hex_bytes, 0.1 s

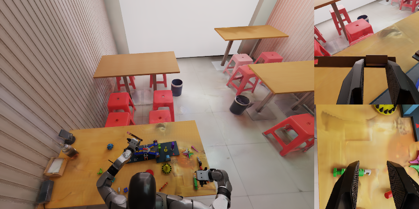R 220 953 236, -60 77 21, 2 -24 97, 31. L -170 931 484, 37 31 88, 88 19 -44, 23. Camera 1085, -2 74 67, 100 3 0

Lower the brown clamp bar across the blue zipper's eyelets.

8008008008008008009D384891082D6C87D6931DEF
